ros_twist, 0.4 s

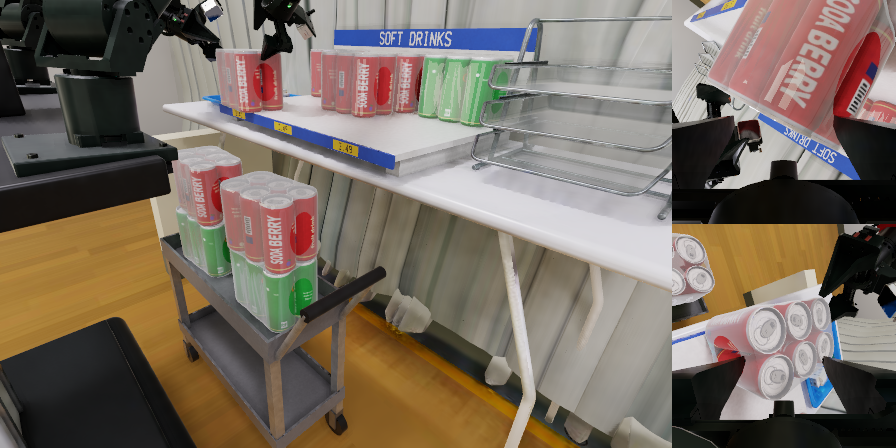R 427 142 202, -7 74 -67, 26 66 70, 86. L 400 280 182, 43 -82 -38, 68 57 -47, 86. Camera -86 -667 205, 61 65 -45, 73 -68 2

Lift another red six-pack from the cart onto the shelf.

right_twist: {linear: {x: 0.016, y: -0.013, z: -0.028}, angular: {x: -0.20, y: -0.31, z: 0.04}}
right_gripper: {position: 0.086}
left_twist: {linear: {x: 0.001, y: 0.034, z: -0.014}, angular: {x: 0.13, y: 0.01, z: 0.17}}
left_gripper: {position: 0.086}
